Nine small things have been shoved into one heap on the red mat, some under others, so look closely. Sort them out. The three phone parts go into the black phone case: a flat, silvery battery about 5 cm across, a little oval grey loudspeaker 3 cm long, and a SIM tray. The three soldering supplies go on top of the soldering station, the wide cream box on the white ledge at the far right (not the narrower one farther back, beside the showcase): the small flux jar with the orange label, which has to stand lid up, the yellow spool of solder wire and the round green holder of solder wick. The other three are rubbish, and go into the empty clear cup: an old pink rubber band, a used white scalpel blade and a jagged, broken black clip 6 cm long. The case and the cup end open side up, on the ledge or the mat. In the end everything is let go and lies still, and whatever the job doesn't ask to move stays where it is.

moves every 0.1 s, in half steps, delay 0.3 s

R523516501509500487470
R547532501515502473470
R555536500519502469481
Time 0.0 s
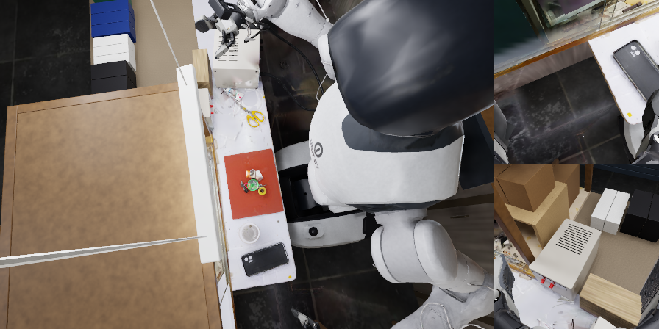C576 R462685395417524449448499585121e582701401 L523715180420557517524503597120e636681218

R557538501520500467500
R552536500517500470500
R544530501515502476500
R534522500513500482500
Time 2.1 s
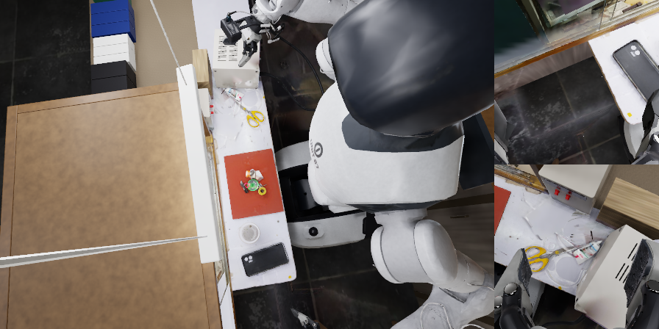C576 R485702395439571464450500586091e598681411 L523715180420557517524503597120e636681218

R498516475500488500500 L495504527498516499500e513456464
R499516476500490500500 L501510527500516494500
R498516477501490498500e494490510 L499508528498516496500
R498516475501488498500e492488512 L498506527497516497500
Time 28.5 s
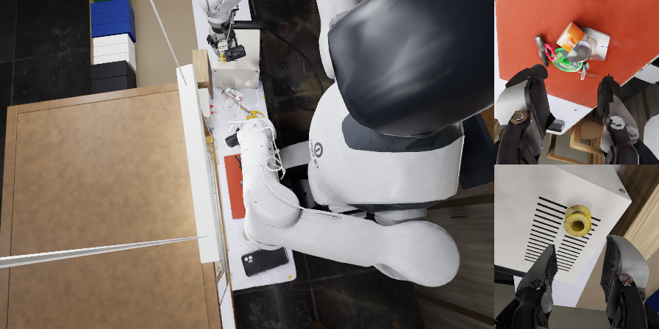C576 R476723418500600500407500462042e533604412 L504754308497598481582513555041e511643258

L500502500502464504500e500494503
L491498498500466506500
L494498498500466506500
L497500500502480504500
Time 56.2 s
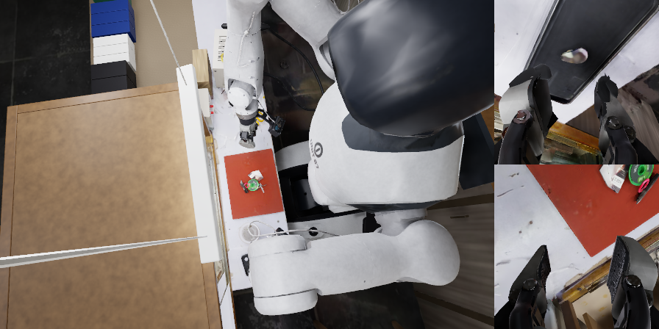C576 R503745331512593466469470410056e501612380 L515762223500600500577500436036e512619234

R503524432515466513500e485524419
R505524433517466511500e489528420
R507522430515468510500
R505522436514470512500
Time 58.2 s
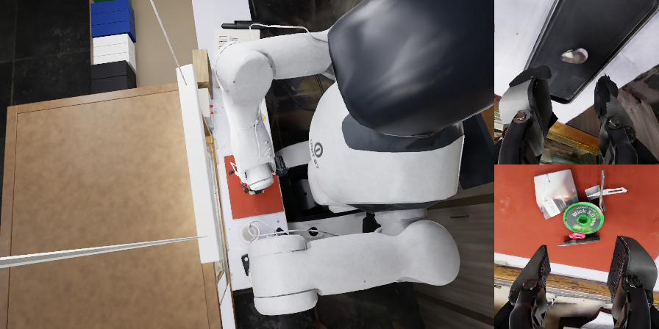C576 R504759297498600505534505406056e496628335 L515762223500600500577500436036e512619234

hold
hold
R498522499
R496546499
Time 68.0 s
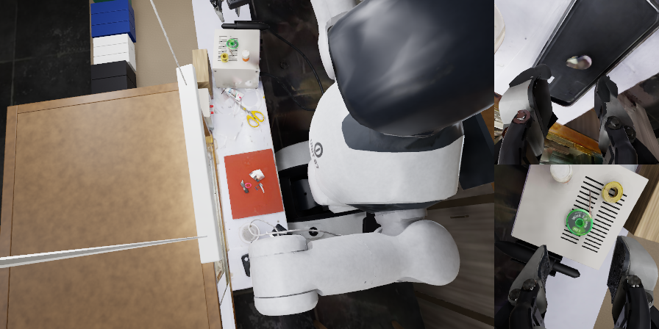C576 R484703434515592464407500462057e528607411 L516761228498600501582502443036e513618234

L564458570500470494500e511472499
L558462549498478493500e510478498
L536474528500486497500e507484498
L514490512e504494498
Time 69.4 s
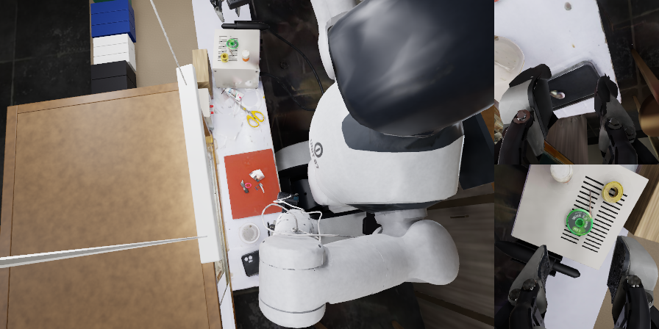C576 R484703434515592464407500462057e528607411 L529751252497600499598503482036e515613234

L457526606506454502500e482560518
L472520610507452495500e484560518
L486512606506454492500e489556517
L499506594506460490500e491550516
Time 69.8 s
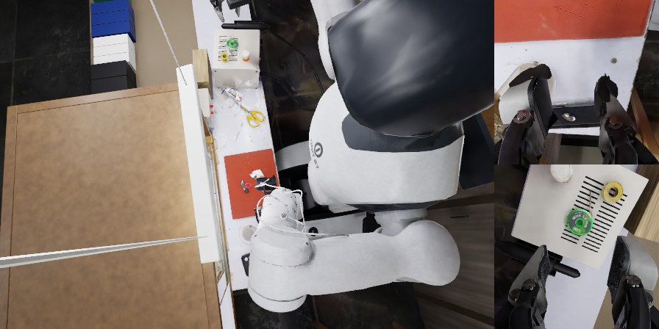C576 R484703434515592464407500462057e528607411 L517757268491600498599510511036e511622237

L507502575505468488500e494538513
L505502546504480493500e498524509
L503502521503494497500e499512504
L500502506
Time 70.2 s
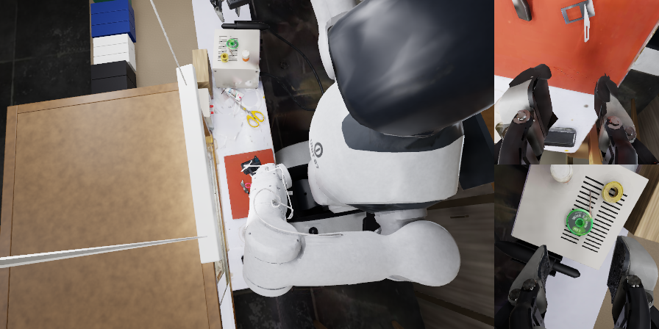C576 R484703434515592464407500462057e528607411 L515759287497600499591503542036e509632240

hold
hold
hold
hold
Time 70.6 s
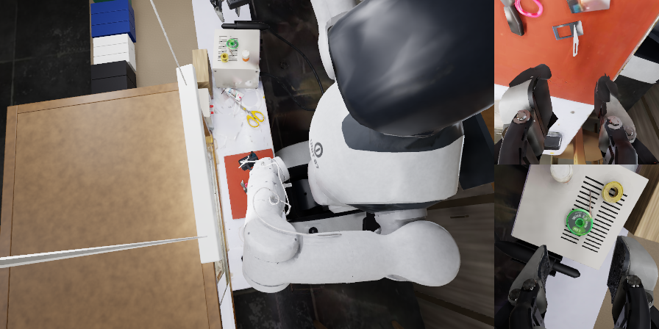C576 R484703434515592464407500462057e528607411 L515759291500600500588500547036e509635241

L502512501500502500480
L503522500500504500480
L503528497500504500487
L503526497e501506524
L501522498500502500500e501502527
L498514496
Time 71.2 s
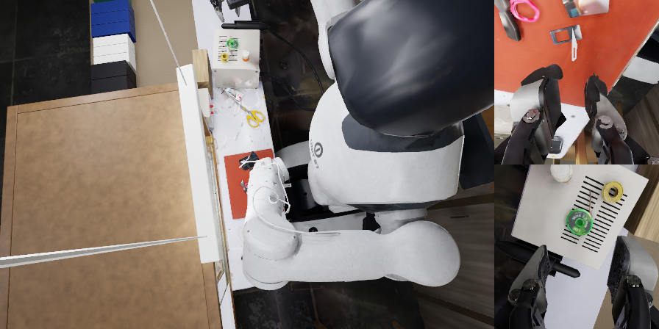C576 R484703434515592464407500462057e528607411 L516762291500600500589500545018e509636242

L495512496
L498514499
L500516500
L500516500e501504517
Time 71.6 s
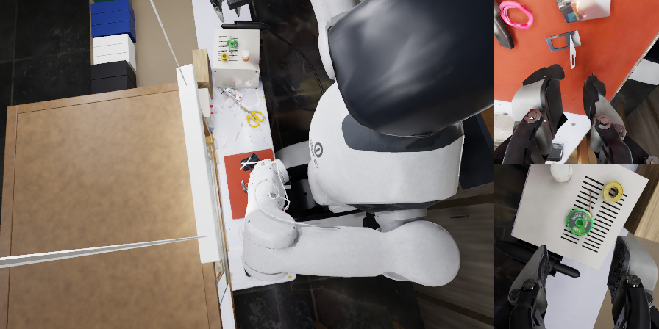C576 R484703434515592464407500462057e528607411 L516766291500600500590500544016e509638245

L500514500e501502517
L497510497
L497510497
L500512497
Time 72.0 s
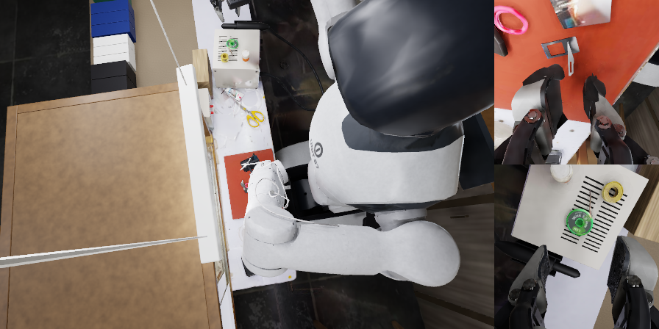C576 R484703434515592464407500462057e528607411 L516768291500600501590500544016e509639247

L498512499
L500510500
L500510500
L500510500
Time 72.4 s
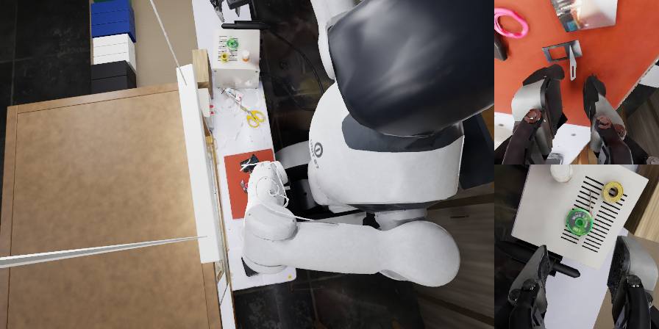C576 R484703434515592464407500462057e528607411 L516770291500600500590500544016e509640248

L498510499e501502514
L500510500e501502514
L497508497
L496506499
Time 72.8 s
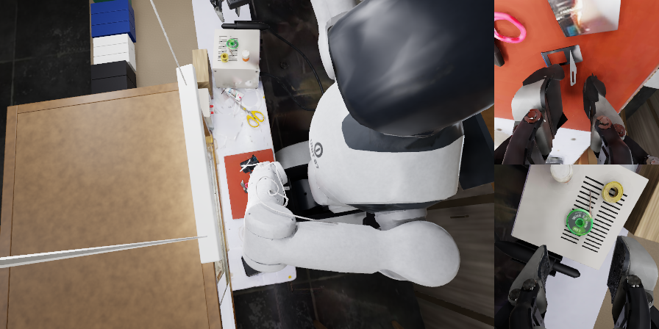C576 R484703434515592464407500462057e528607411 L516772291500600501590500545016e509642248

L498506499
L500504500
hold
hold
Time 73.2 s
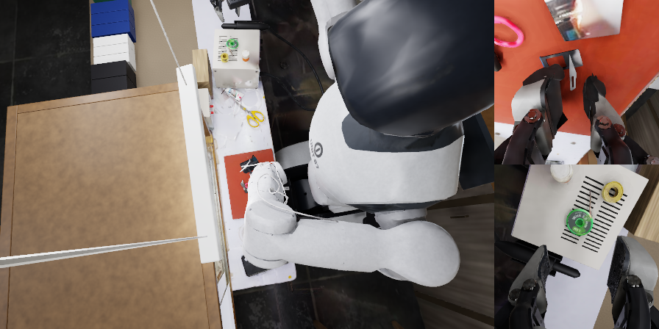C576 R484703434515592464407500462057e528607411 L516774291500600500590500544016e509642250

hold
L500502500500500500484
L500502500500500500484
L501502498500502500494
hold
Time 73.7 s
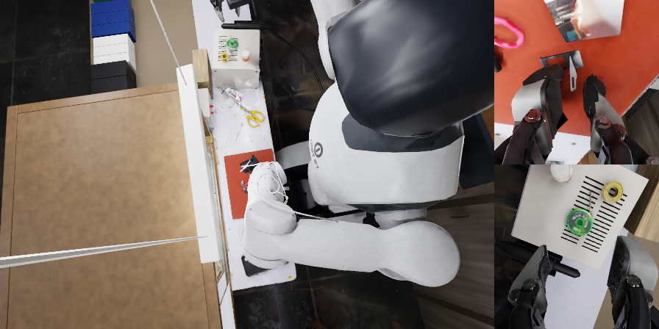C576 R484703434515592464407500462057e528607411 L516774291500600500590500544011e509642250

hold
hold
L501490498
L501478498
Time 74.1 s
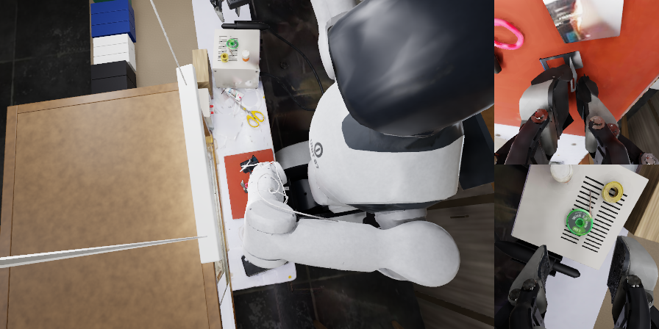C576 R484703434515592464407500462057e528607411 L516774291500600500590500544003e509642250

L497468500
L493466499
L494468498
L494476498
L494476498
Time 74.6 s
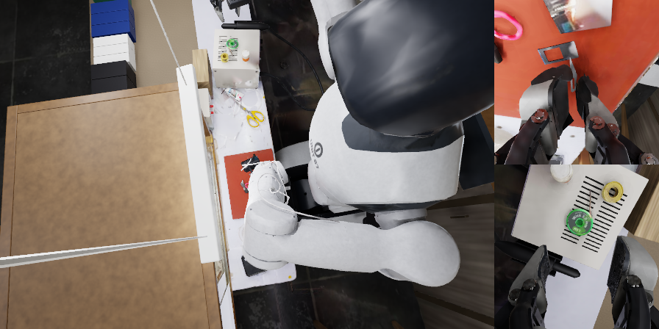C576 R484703434515592464407500462057e528607411 L517770291500600500590500543003e509639250

L496470499
L496466499
L496468499
L496468499
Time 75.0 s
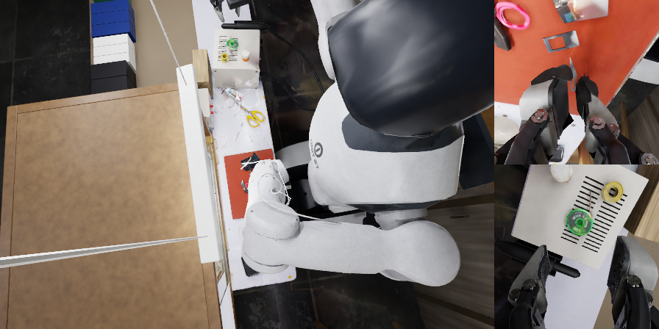C576 R484703434515592464407500462057e528607411 L517765291500600500590500543003e509635248

L496474499
L494486498
L497496497
L497498497
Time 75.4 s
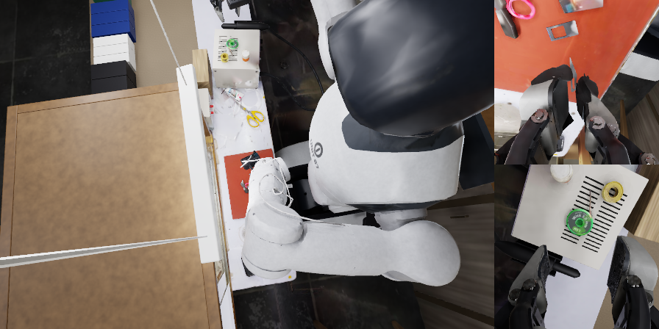C576 R484703434515592464407500462057e528607411 L517760291500600500590500543003e510631247

L497498497
L496498499
L496498499
L498498499
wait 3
L493494489500504500497e501490496
L479478463500518503497e506462481
L467460430502534504497e514434468
L473446411499540502497e524418460
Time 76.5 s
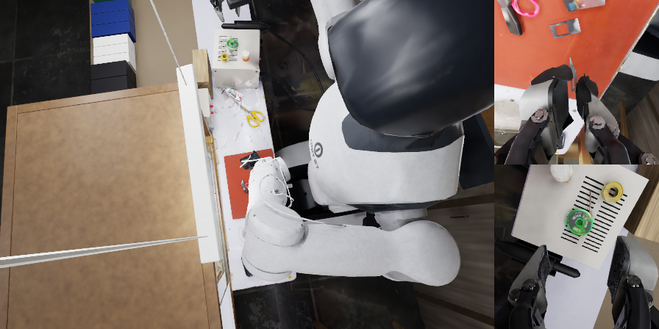C576 R484703434515592464407500462057e528607411 L516758291500600500590500544003e510629247

L486446412496534499497e527422462
L494462439498522499497e521446476
L498482472498508499497e511476491
L501496493
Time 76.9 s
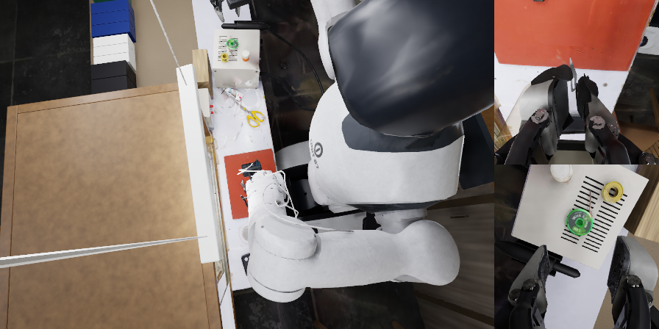C576 R484703434515592464407500462057e528607411 L512750277499600501598500520003e513617241

hold
hold
hold
L493492486502504501497e505490494
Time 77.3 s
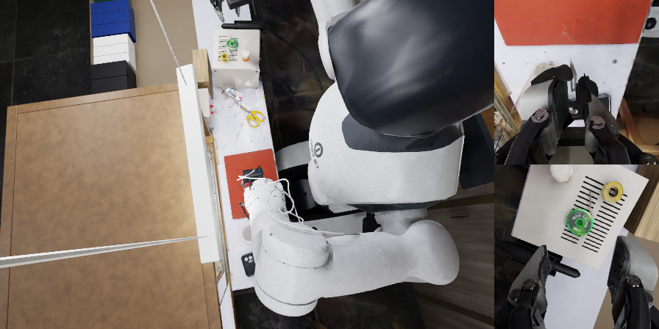C576 R484703434515592464407500462057e528607411 L511746272500600500599500514003e516610237

L472472453500510503497e519464477
L455448411499514504497e537438460
L455432393499514502497e551426452
L472434397498512499497e553434453
L486452430499506502497e540456468
L496478471e519480487
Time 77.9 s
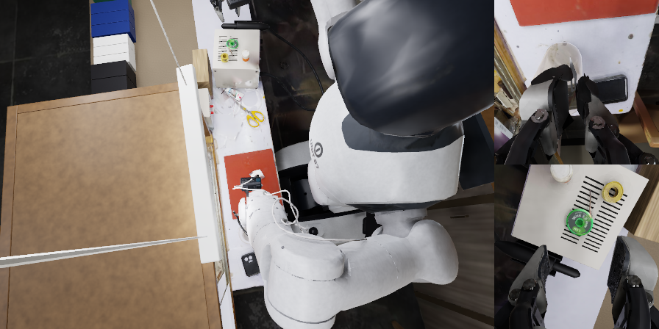C576 R484703434515592464407500462057e528607411 L506739260500600501600500505003e520604233

L501494493
hold
hold
hold
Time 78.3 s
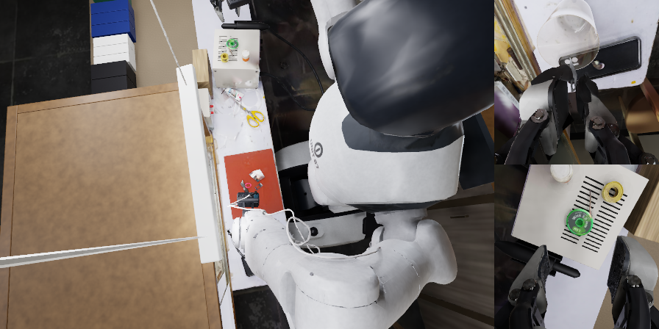C576 R484703434515592464407500462057e528607411 L503732249499600500600501500003e526596227

hold
L500512500
L500524500
L500532500
L502532501
L503532500
L501532498
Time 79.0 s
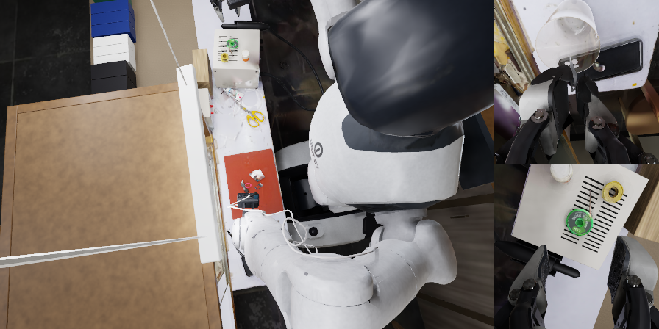C576 R484703434515592464407500462057e528607411 L503734249499600500600501501003e525597227

L501532498
L500532500
L502532501
L502532501
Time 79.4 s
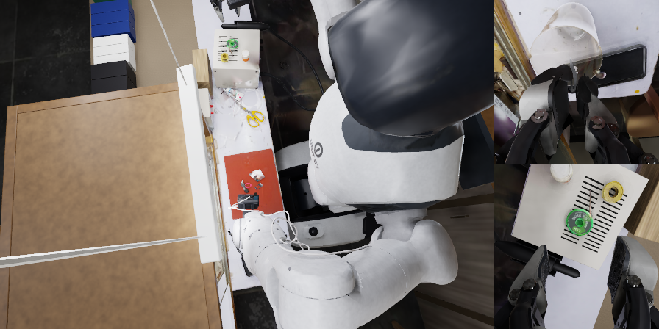C576 R484703434515592464407500462057e528607411 L503739249499600500600501501003e522602228

L502532501
L500532500
L501532498
L503532500
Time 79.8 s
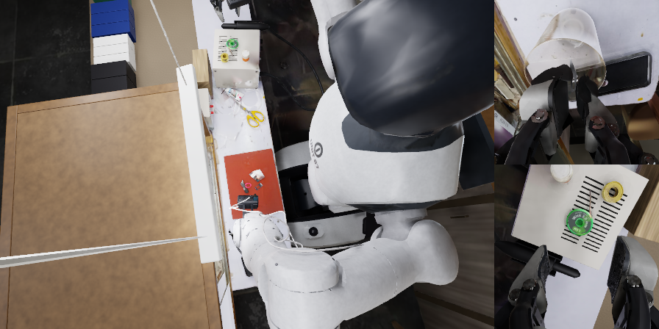C576 R484703434515592464407500462057e528607411 L503746249499600500600501501003e518607229

L502532501
L502532501
L502520501500500500514
L502508501501500498507
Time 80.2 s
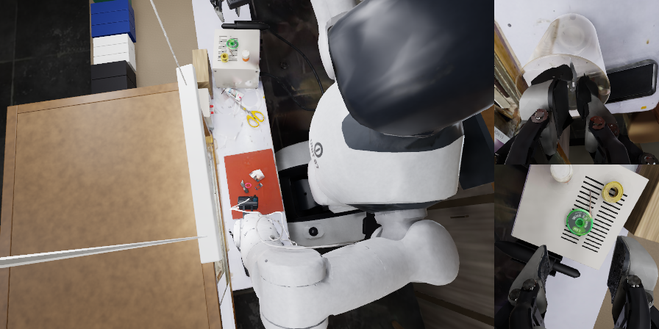C576 R484703434515592464407500462057e528607411 L503752249499600500600501501003e516612229

hold
hold
hold
hold
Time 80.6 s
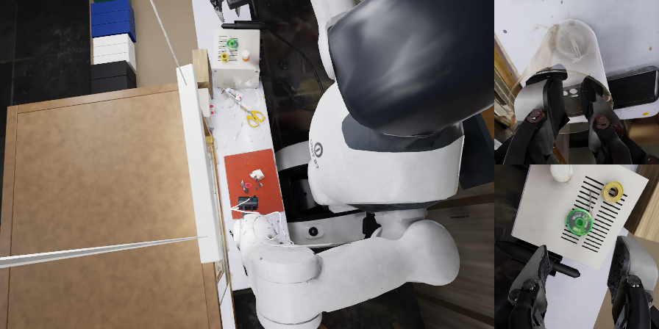C576 R484703434515592464407500462057e528607411 L503755249500600501600500501011e514615230

hold
L500488500
L500476500
L498468499
L497468500
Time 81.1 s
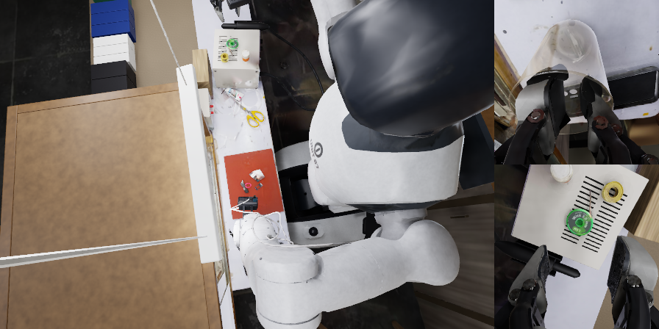C576 R484703434515592464407500462057e528607411 L503755249500600501600500501010e515615229

L499468502
L499478502
L499478502
L500474500
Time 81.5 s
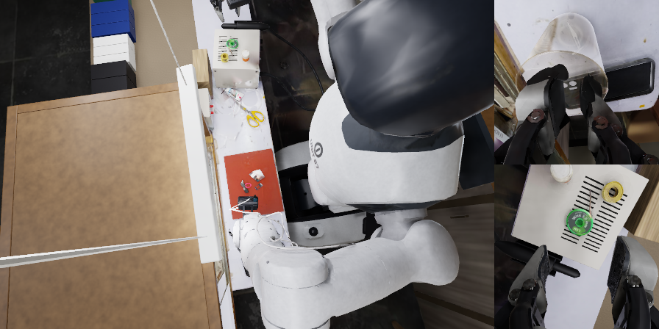C576 R484703434515592464407500462057e528607411 L503750249500600501600500501010e517610229

L497468500
L497468500
L499468502
L499478502
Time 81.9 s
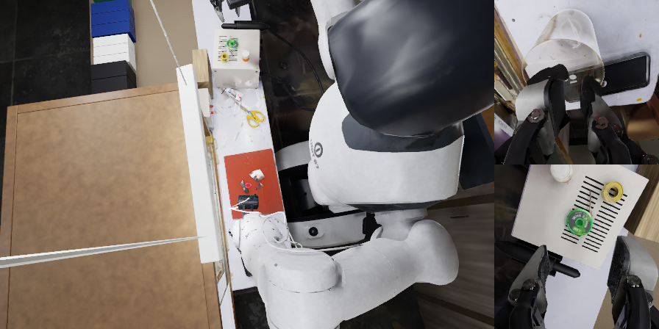C576 R484703434515592464407500462057e528607411 L503745249500600501600500501010e519606228

L499478502
L500472500
L498468499
L497468500
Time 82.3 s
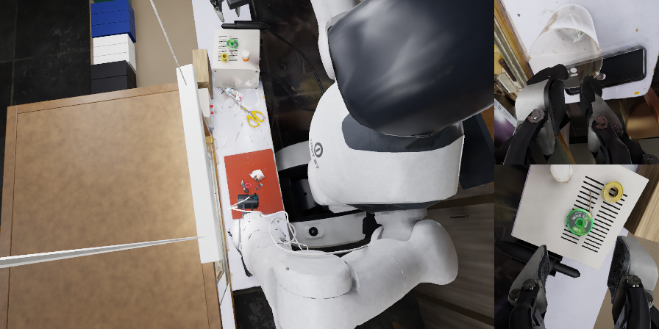C576 R484703434515592464407500462057e528607411 L503740249500600501600500501010e521602228

L499468502
L499478502
L499490502
hold
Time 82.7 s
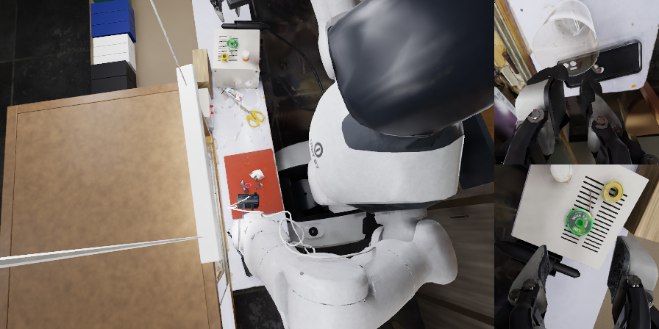C576 R484703434515592464407500462057e528607411 L503734249500600501600500501010e525598227

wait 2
L498510527499498502500e487510521
L499532581499494502500e466530555
L508538599498496499500e462540563
L510524559e479524534
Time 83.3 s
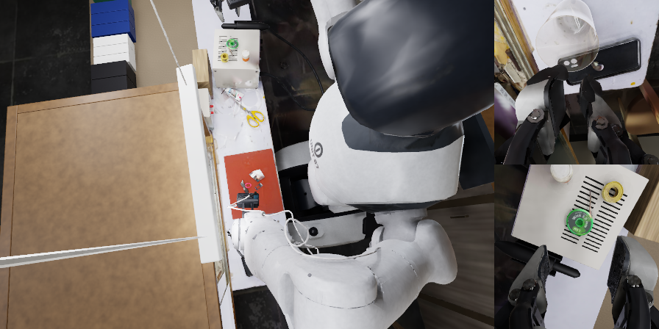C576 R484703434515592464407500462057e528607411 L503732249500600501600500501010e526596227

L501508517
hold
hold
hold
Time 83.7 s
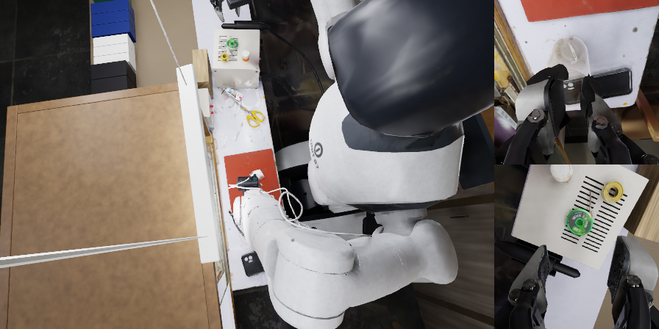C576 R484703434515592464407500462057e528607411 L504737263500600500600500504010e521601236

L491512511502496501500e492512506
L469536539500482506500e475542520
L452566578499466507500e458580540
L461586611502456504500e452608556
L486590625504452498500e461616558
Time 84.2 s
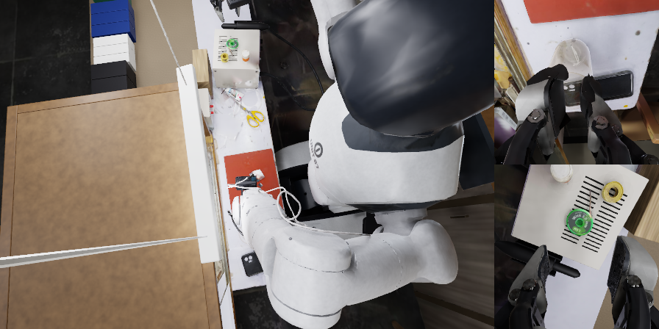C576 R484703434515592464407500462057e528607411 L502739264499600500600501508010e519605238

L511576617504458493500e476604553
L518548581504474493500e489570535
L510520537503490497500e495530515
L501506508
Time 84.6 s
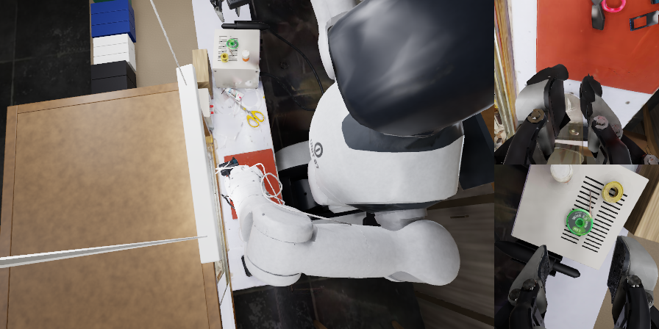C576 R484703434515592464407500462057e528607411 L496755285497600499592503540010e512622247

L499500502
L500500500
hold
L499508504505500488512
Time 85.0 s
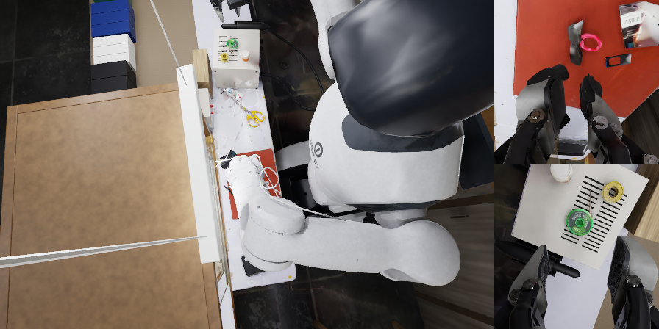C576 R484703434515592464407500462057e528607411 L497759292499600500588500547010e510630250

L499518507511500478512
L493526502511498481508
L494530498508498488500
L497528500505498491500
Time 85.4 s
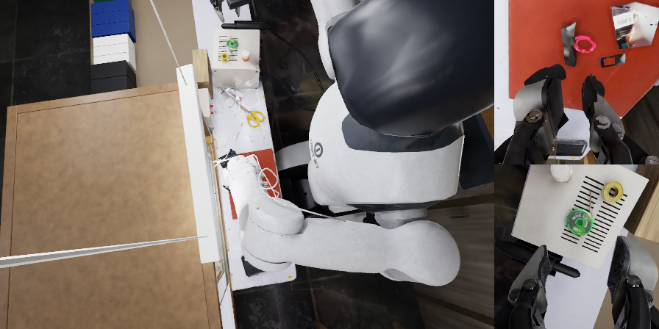C576 R484703434515592464407500462057e528607411 L498760293506600503589494546017e510632250

L498528499502498494500
L497530497
L500530497
L503528500
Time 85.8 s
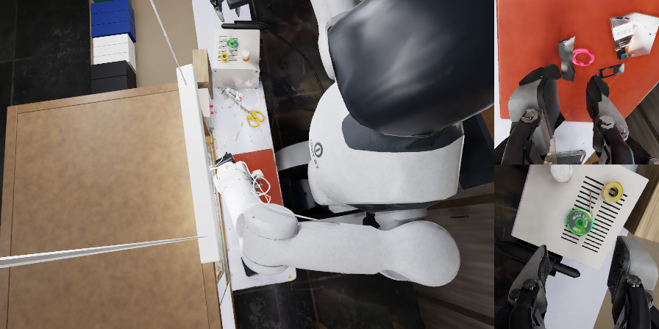C576 R484703434515592464407500462057e528607411 L497765294514599508587483546021e509639248

L503522500
L503520500
L500514500
L500508500
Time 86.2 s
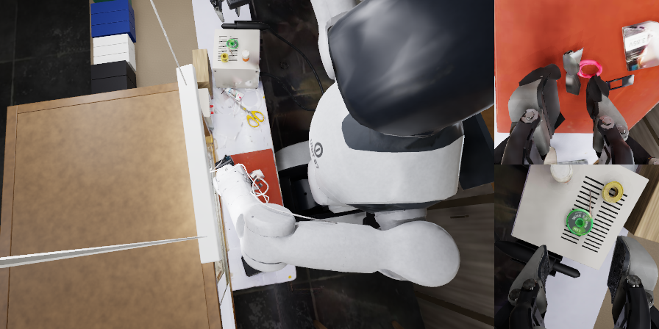C576 R484703434515592464407500462057e528607411 L497771293515599508587483547021e509643248

L500504500500500500478
L500502500500502500478
L500502500500502500489
L500502500500500500489
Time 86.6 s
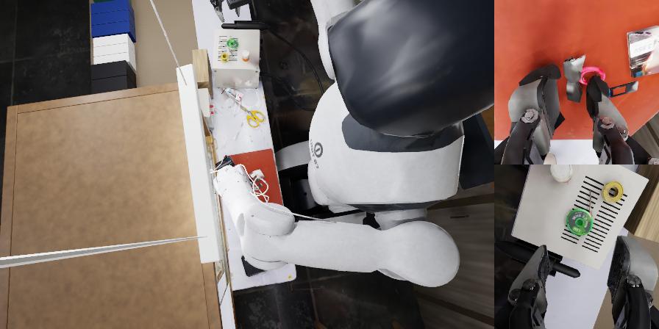C576 R484703434515592464407500462057e528607411 L497773293515599508587483547017e509645249

L501502498500500500489
L501490498
L501478498
L497468500
L494466500
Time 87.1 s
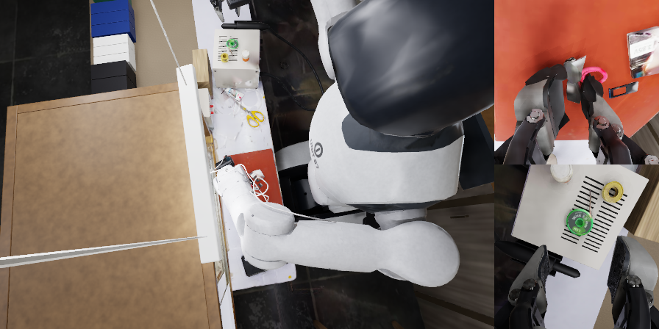C576 R484703434515592464407500462057e528607411 L497773294515599508587483546012e509645249

L496466499
L496478499
L496478499
L498472499
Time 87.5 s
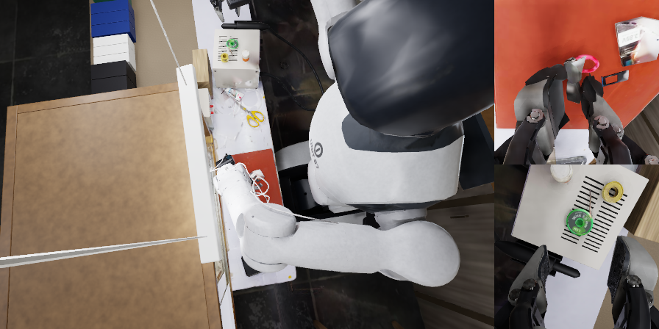C576 R484703434515592464407500462057e528607411 L498768294515598508587483546012e509641248

L496466499
L496466499
L496466499
L496478499
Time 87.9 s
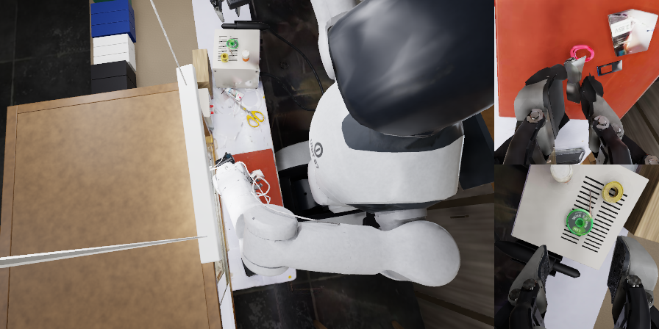C576 R484703434515592464407500462057e528607411 L498763294515598508587483546012e509637247

L496490499
hold
hold
hold
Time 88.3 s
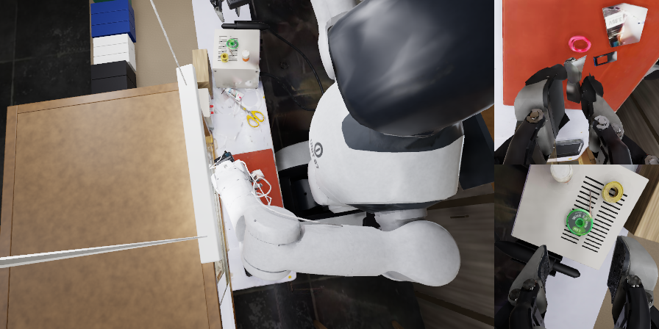C576 R484703434515592464407500462057e528607411 L497758293515598508587483546012e509633246

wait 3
L497498495499504502490e500494503
L490490478497518510490e505474507
L484478454492536519490e511448512
L483464433486550525490e518426518
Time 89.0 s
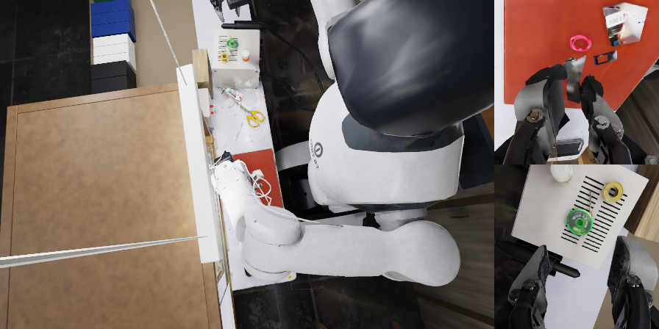C576 R484703434515592464407500462057e528607411 L497758293515599508587483546012e510631246

L485452413482560524490e527410523
L496442397480564520490e538402527
L505434386477562515490e548400527
L522430379474558506490e555408528
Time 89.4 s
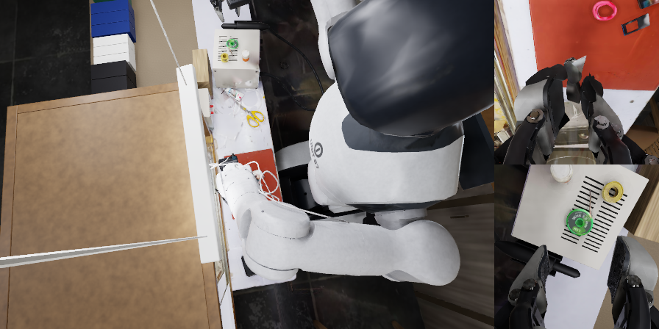C576 R484703434515592464407500462057e528607411 L493753283501600500598499520012e512621248

L533432384476550501490e558418528
L537440395478538495490e555432525
L536452415481526494490e544452519
L524470447488516498490e528470513
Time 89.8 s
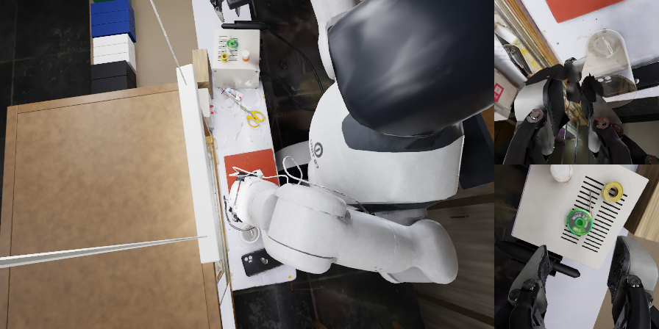C576 R484703434515592464407500462057e528607411 L495740261490599487597507475012e521603253

L511488478496506499490e512488508
L502496494
hold
hold
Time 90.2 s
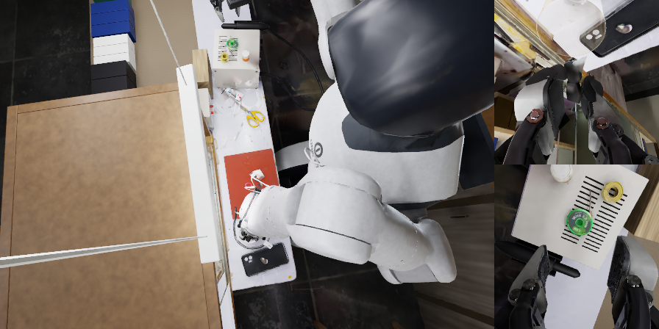C576 R484703434515592464407500462057e528607411 L501732247489597479591501458012e529594257

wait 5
L500512500
L498524499
L500532500e466528460
L501532498e464530446
